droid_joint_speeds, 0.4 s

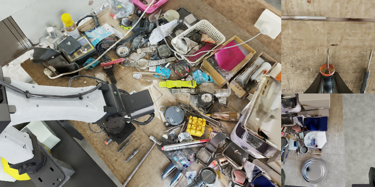R joints -12 77 97 -84 -6 -10, 271 -316 313, 46 1 -89, -1 -100 -2, 98. L joints -25 94 49 -46 0 -25, 227 169 20, -1 2 -100, 0 -100 -2, 13. Camera 151 -11 759, 27 27 -92, 70 -71 0

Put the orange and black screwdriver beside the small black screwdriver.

[0.00, 0.00, 0.00, 0.00, 0.00, 0.00, 0.00, 0.00, 0.00, 0.00, 0.00, 0.00, 0.00, 1.00]
